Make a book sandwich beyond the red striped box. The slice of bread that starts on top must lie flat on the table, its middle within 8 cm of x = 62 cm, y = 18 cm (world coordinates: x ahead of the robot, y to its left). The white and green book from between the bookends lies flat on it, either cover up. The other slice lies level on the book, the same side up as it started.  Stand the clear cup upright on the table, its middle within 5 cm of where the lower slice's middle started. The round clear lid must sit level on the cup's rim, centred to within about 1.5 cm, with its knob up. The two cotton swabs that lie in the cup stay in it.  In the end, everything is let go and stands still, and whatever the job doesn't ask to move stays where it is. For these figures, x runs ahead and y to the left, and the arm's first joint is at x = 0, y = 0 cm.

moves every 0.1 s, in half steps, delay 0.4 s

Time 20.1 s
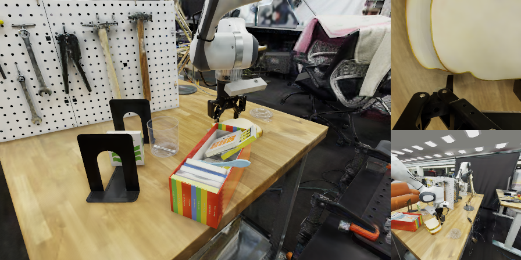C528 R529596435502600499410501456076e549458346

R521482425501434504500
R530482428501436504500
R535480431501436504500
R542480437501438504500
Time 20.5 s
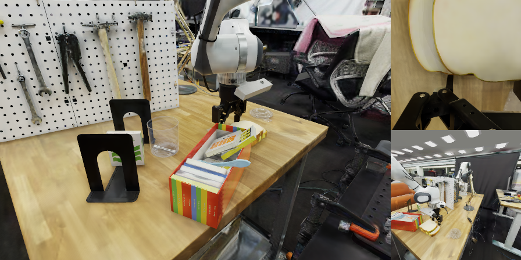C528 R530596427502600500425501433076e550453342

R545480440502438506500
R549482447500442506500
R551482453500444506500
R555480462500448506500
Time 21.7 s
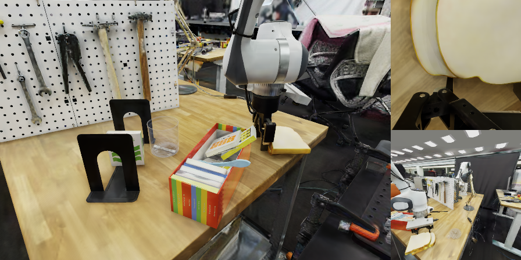C528 R552597405503600499503499400076e561437344

R516482503504484507500
R499482504504492507500
R491482505506496504500
R491482505506498504500
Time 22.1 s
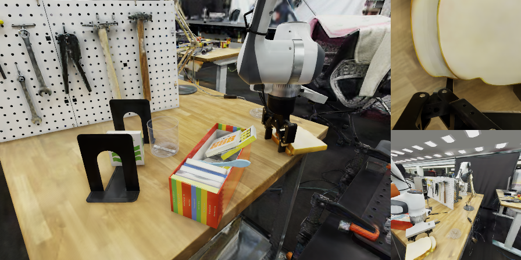C528 R563597403502600498523498403076e566435349

R491484505506498504500
R493486504
R499488504
R501494504
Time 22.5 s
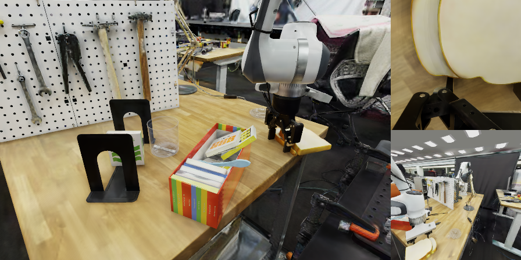C528 R565597403501600498527498404076e569434351

hold
hold
R499504498
R499504498
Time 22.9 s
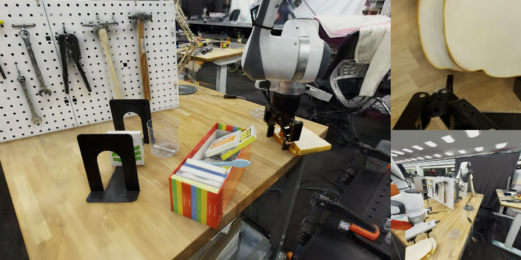C528 R564595403500600500528500404076e570432351

hold
hold
hold
hold
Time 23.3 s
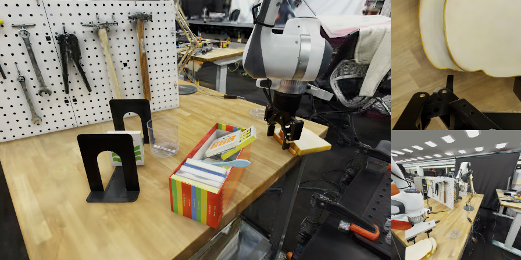C528 R564594403499600500528500404076e571432351

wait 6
R506500492499498498500
R509496484499496498500
R521496482500484500500
R532496483500472500500
R540496488500464500500
R547494495499460503500
R548492505499462504500
R546490512499466504500
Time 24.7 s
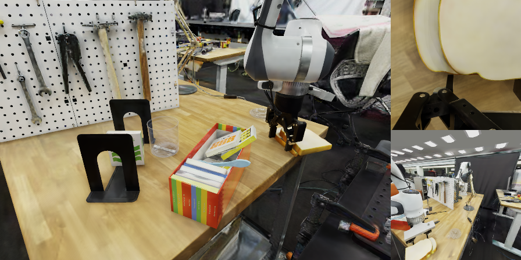C528 R566595402500600500532500405076e571432351

R543488519499474504500
R538486523498482505500
R529486524498488505500
R526486525498492505500e550484523
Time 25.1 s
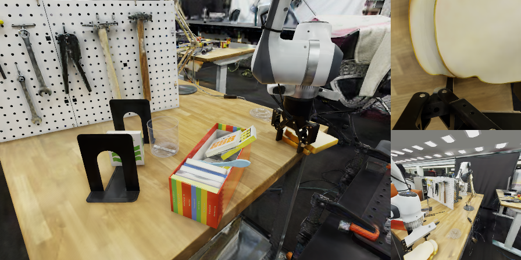C528 R573596401502600501550499413076e574432355

R522486526498494505500e550484523
R521486529500496506500
R512484521
R500486513
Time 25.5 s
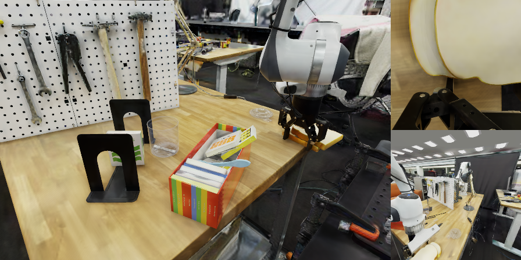C528 R580597404502600500557499418076e578432359

R492486507
R489486504
R491488503
R493488504
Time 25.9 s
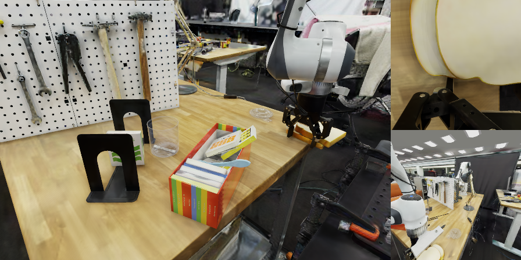C528 R584597408501600500558500419076e582432362

R495488504
R498490501
R499494496
R499498492
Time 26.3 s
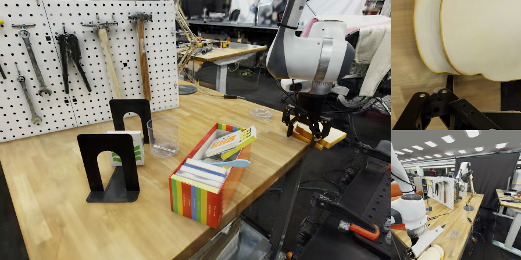C528 R584596408501600501559500419076e583432363

R499500490
R497502492
R498502494
hold
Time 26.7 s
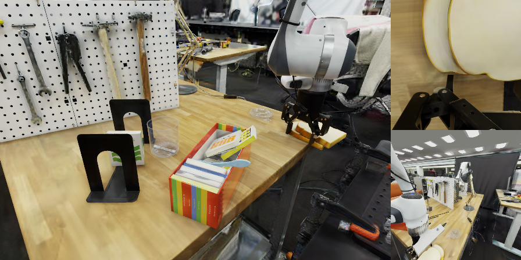C528 R583595409500600502560501420076e585431362

hold
hold
hold
hold
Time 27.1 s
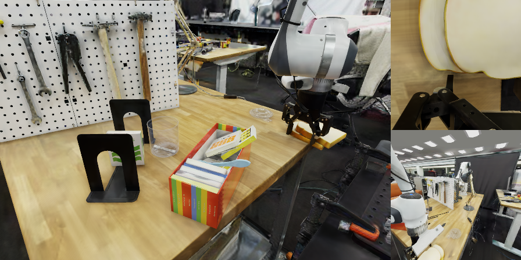C528 R584595408500600501560501420076e585430362

hold
hold
R490482497
R482464489
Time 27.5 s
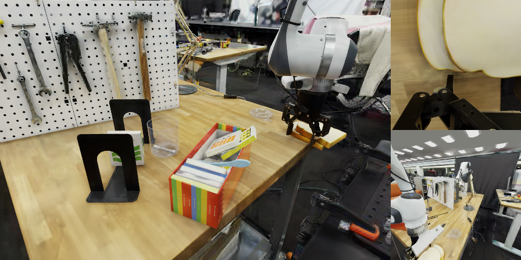C528 R583595408499600500559501419076e585430362

R468426488
R461396484
R422382482500504500500
R389380479
R365386477501506502500
R356392480503506501500
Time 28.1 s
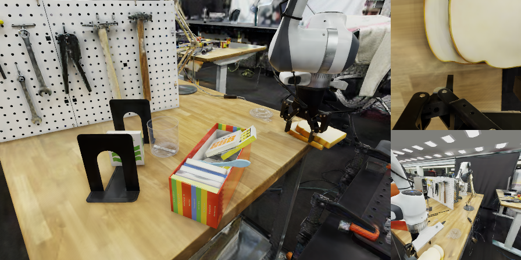C528 R581590408500600500559500419076e585427357

R356398486503508501494
R354400495503508503494
R350408501505508502487
R346414502504508501492
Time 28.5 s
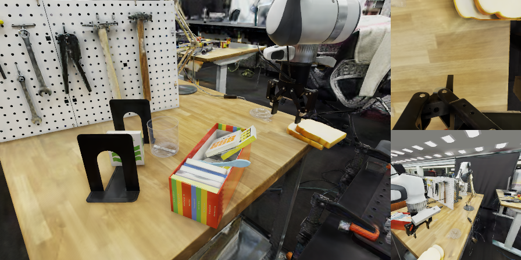C528 R564573406500600499558499419076e587417341

R338434496504506501475
R330450491504506499482
R325474484506510498482
R319496478506512498492
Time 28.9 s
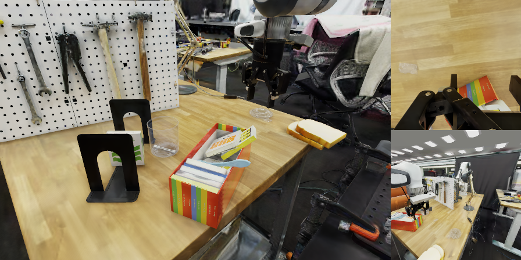C528 R542559402499600500555501417064e591413333

R317518472508516497500
R312532465508520497500
R324538467508520497500
R333540471506520498500
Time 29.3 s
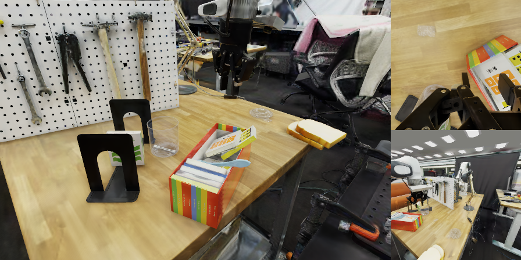C528 R519549398497600500551502414041e587414329

R369536482504514499500
R399530490504510499500
R434524499503506501500
R454518503
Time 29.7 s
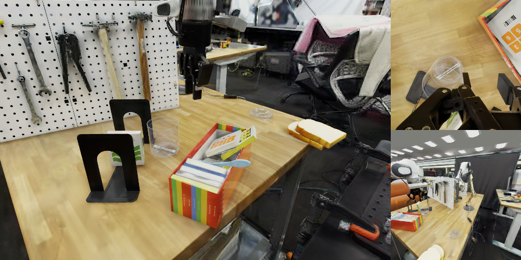C528 R495550391497600503543504410040e575420326

R468516500
R472514499
R474514498
R476514498
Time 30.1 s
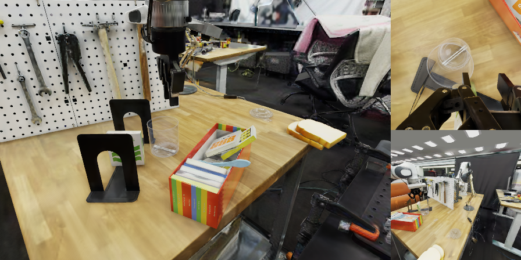C528 R484552389498600505538505408040e567426324

R478514499
R485512499
R490506497
R496502499
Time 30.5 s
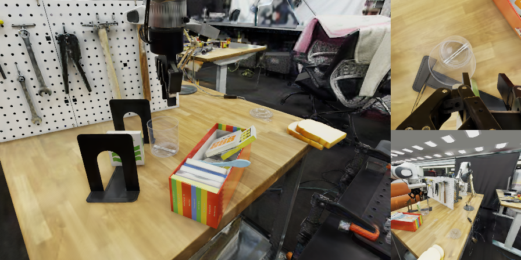C528 R483552389498600505537506407040e566427324

hold
R503496501
R504496501
R504496501
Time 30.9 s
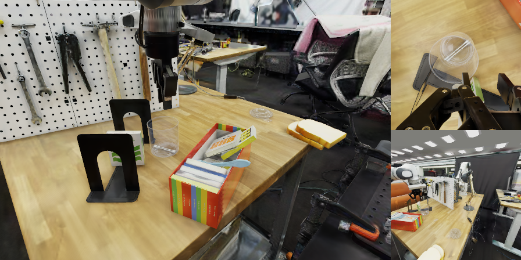C528 R480554389498600505537506407040e563429324

R504496501
R504496501
R504496501
R504496501
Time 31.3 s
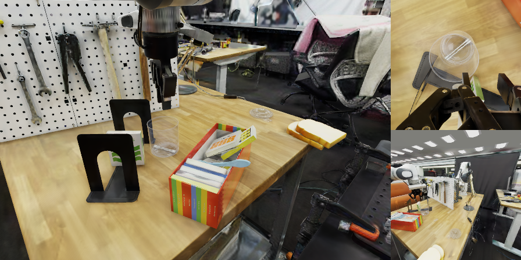C528 R480555389498600505537506407040e563429324

R504496499
R503496497
R503496497
R503498497
R503498497
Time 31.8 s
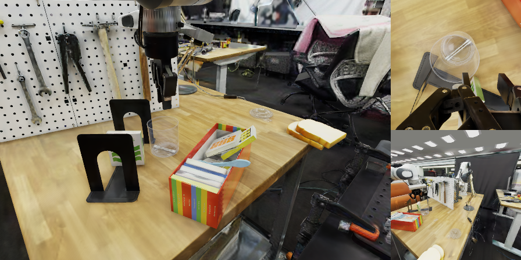C528 R480554389498600505538506408040e563429324

R503500497
R504502499
R504502499
hold
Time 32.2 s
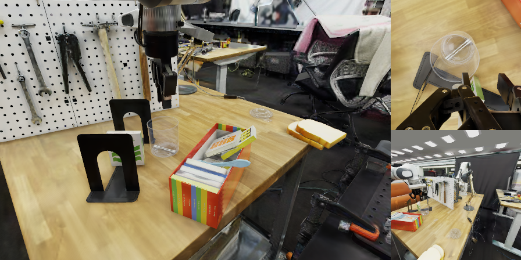C528 R480554389497600505538506408040e563429324

hold
hold
hold
hold
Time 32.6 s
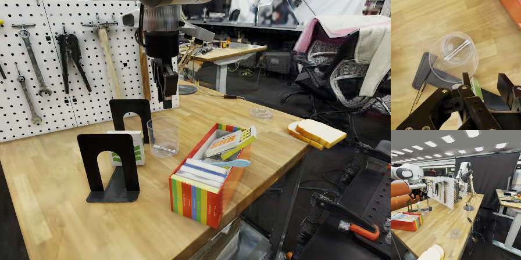C528 R480554389498600505537505407040e563428324

R496518501
R495534504
R490572508
R484606514
R483616518
R482614521
R480600522
R476588521
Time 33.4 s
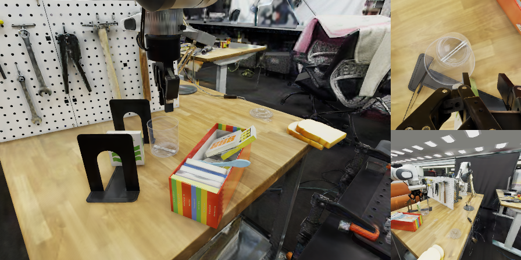C528 R481557387498600503538504407040e562430324

R477564519
R480546515
R483530512503500503486
R485520512503500503486
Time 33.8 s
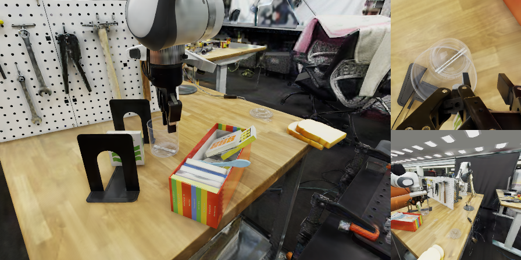C528 R482572388499600503538504407040e556436326

R485516512503500503463
R485516512503500503473
R485516512503500503474
R485516512503500503483
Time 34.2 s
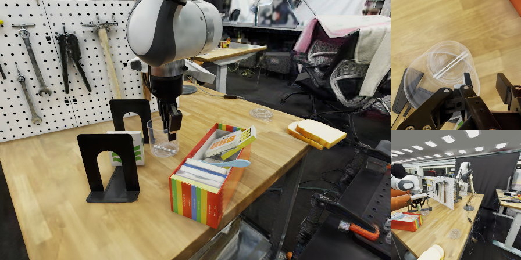C528 R482577388499600504538504407032e554439327

R487516511503500501493
R489516510503500501494
R490516508503500501494
R492516507
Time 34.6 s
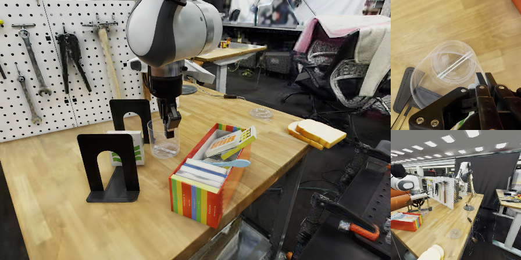C528 R482577388499600504538504408007e554439327

R494516506
R496516506
R496516506
R496516506
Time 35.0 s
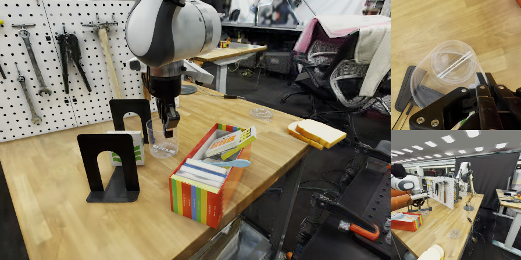C528 R481577389498600505538505408006e554440327

R496516506
R496516506
R496516506
R496516506
R496516506
R496516506
R496516506
R503498508
R511480509
R526456521500508500494
R543434532500516500494
R566408549500534500494
R587392555497548499494
R609394552495560498494
R622404547495568498494
R636430538494574496494
